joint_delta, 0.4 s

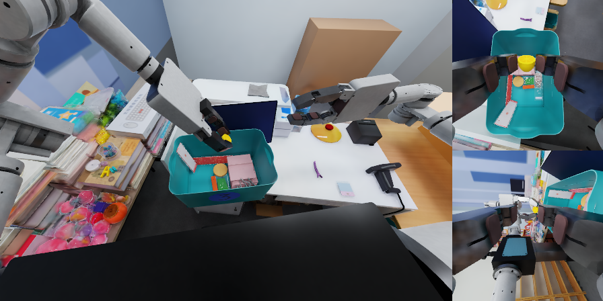R joints -62 11 58 -87 165 86 -6, 418 -289 425, 2 99 -10, 1 -10 -99, 57. L joints -9 86 -29 -91 -101 86 -1, 389 -59 349, -1 -54 -84, -100 4 -1, 38. Torso joints 274. Base. Head -9 54. Camera 62 -10 751, 57 -8 -81, -14 -99 0

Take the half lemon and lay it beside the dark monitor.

R466542551419452419549499 L678439445417593290557499 B500500501
